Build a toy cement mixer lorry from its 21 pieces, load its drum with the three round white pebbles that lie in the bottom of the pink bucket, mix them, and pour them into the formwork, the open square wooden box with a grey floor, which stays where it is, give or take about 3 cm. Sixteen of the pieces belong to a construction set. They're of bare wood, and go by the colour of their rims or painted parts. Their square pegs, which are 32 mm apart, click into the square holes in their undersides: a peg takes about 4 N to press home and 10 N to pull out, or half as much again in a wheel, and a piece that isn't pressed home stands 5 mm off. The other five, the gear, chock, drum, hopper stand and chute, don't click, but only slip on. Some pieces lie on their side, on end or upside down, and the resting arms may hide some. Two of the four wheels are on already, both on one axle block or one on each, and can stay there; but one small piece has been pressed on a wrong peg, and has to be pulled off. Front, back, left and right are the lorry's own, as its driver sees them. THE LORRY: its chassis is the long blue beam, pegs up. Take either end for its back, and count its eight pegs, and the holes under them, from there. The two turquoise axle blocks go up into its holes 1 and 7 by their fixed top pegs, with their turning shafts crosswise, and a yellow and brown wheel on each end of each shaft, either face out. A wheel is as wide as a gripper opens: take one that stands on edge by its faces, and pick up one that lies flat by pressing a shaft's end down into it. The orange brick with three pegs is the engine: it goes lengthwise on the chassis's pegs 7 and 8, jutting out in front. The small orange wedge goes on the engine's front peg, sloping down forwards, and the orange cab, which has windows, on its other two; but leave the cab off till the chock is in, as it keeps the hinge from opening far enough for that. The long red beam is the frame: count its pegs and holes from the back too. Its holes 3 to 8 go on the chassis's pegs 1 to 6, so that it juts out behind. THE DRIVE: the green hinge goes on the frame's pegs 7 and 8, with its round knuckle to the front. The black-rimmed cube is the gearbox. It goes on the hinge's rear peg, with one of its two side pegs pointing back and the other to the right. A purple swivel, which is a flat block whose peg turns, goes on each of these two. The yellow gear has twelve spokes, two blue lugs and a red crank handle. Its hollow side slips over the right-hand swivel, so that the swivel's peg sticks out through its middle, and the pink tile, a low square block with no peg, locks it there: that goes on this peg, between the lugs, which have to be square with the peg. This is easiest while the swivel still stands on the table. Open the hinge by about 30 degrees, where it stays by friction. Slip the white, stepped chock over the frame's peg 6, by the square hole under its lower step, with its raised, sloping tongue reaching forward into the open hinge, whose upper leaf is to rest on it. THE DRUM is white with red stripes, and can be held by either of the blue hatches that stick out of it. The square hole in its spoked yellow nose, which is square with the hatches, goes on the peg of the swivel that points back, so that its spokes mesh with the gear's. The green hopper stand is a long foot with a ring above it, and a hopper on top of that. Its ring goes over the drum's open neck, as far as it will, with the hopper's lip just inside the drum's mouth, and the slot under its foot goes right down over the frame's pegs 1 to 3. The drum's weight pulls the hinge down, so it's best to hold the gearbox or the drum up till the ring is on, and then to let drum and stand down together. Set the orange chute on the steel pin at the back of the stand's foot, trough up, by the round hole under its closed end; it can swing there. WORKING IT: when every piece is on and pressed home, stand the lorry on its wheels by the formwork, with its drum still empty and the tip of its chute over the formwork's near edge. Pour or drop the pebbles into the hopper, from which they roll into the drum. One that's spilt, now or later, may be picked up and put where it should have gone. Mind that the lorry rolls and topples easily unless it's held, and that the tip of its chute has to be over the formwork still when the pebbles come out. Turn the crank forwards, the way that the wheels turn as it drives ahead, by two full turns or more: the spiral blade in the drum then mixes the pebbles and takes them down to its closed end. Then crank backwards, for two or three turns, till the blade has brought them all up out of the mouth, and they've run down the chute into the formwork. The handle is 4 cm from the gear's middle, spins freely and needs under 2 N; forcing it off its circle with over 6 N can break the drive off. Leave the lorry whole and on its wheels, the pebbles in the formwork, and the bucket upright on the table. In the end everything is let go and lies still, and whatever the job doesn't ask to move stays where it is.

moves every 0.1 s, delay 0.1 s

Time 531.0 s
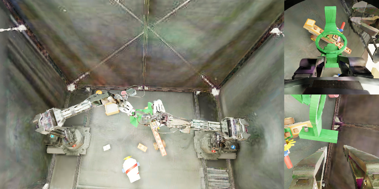C564 R521740347468573561481432571028 L495746335559579485442555560024

L510479506496495493490
L508479506497495493490
L508480504498496494490
L507481504498496494490
L507481504498496494490
